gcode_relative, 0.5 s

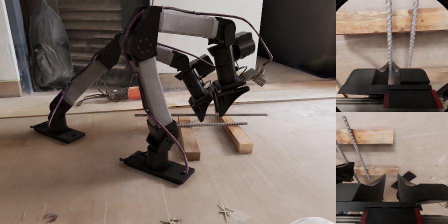R 190 -345 156, 14 -20 -97, -81 -59 1, 36. L 345 -208 47, 25 -43 -86, -83 -56 4, 10. Camera -591 -637 464, 79 50 -36, 53 -85 0

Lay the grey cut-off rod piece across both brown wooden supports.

T1 G91 G1 X0.0 Y0.0 Z0.0 A0.0 B0.0 C0.0 S36.9
T2 G91 G1 X-0.1 Y0.0 Z-11.9 A-0.2 B-0.2 C0.0 S0.0
